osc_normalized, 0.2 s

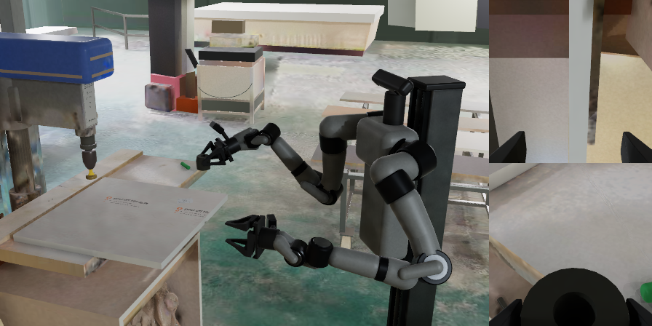R 520 -404 48, 93 11 -36, 12 -99 -1, 52. L 537 90 16, 82 -57 -1, 0 1 -100, 49. Base. Camera 834 1438 718, -23 -91 -34, -97 24 0

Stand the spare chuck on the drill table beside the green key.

[0.207, -0.130, 0.115, 0.020, 0.005, 0.007, 0.76, 0.000, 0.000, 0.000, 0.000, 0.000, 0.000, -0.10, 0.000, 0.000, 0.000]
